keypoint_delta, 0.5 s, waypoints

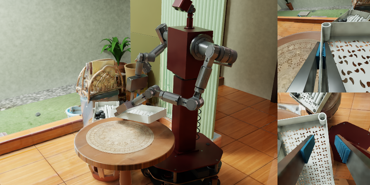R -26 727 1861, -13 99 9, 74 3 67, 44. L -137 774 1727, -65 62 44, 62 9 78, 4. Camera 847, 0 34 94, 100 0 0

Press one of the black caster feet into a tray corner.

R386499546505503496546500395 L500500500497500497503500504
